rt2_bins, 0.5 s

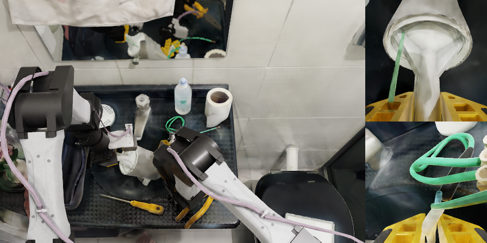R 396 38 -9, 88 15 -45, -2 -94 -35, 10. L 345 203 28, -3 -25 -97, -98 -17 7, 23. Camera -47 -2 1027, 45 0 -89, -1 -100 0

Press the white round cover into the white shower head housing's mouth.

0 128 128 128 128 128 128 255 128 124 124 128 128 128 255
